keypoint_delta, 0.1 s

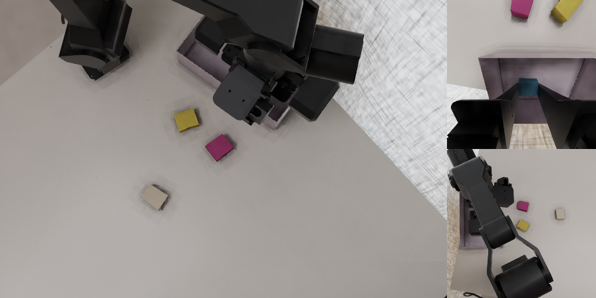R 57 959 259, 4 100 6, -81 0 59, 26. Camera 1002, 0 99 16, 100 0 0

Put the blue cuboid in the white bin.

R500509499494500504505500496
